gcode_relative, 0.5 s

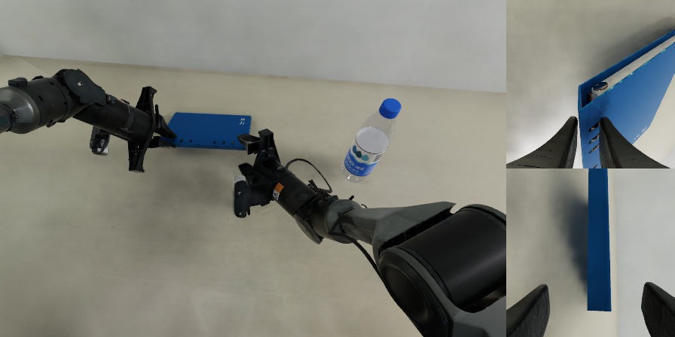R 436 12 78, 71 62 -34, 42 2 91, 63. L 447 172 88, 28 -43 -86, 95 1 30, 15. Camera 87 -39 622, 50 5 -86, 10 -100 0

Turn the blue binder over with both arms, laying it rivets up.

T1 G91 G1 X25.7 Y23.9 Z-10.5 A0.1 B0.3 C0.3 S14.7
T2 G91 G1 X1.4 Y0.0 Z1.0 A0.2 B-0.5 C-0.1 S0.0
